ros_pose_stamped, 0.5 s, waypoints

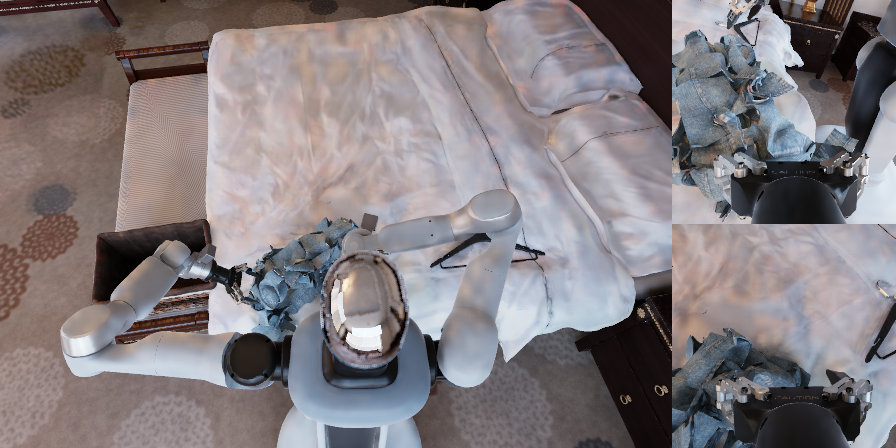R 468 -78 197, 49 -20 -85, -33 -94 3, 101. L 305 290 183, -10 -76 -64, -97 -5 22, 100. Camera -193 34 1417, 52 1 -86, 0 -100 -1
right_pose: {position: {x: 0.4683, y: -0.0778, z: 0.1973}, orientation: {x: 0.948, y: -0.159, z: 0.267, w: 0.060}}
right_gripper: {position: 0.1005}
left_pose: {position: {x: 0.3054, y: 0.2898, z: 0.1833}, orientation: {x: 0.688, y: -0.588, z: 0.231, w: 0.356}}
left_gripper: {position: 0.1004}

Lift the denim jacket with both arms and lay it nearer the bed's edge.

right_pose: {position: {x: 0.4403, y: -0.0643, z: 0.2502}, orientation: {x: 0.949, y: -0.156, z: 0.270, w: 0.056}}
right_gripper: {position: 0.1010}
left_pose: {position: {x: 0.3161, y: 0.3360, z: 0.2216}, orientation: {x: 0.691, y: -0.587, z: 0.236, w: 0.349}}
left_gripper: {position: 0.1008}
